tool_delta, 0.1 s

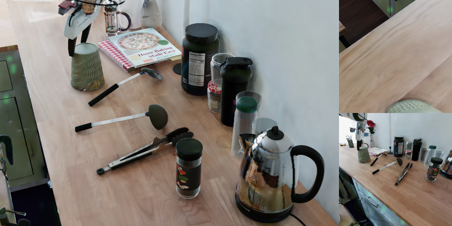R -329 746 1451, -28 96 8, 29 0 96, 86. Camera 893, 0 58 81, 100 0 0

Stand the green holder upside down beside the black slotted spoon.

R491503500499505502459
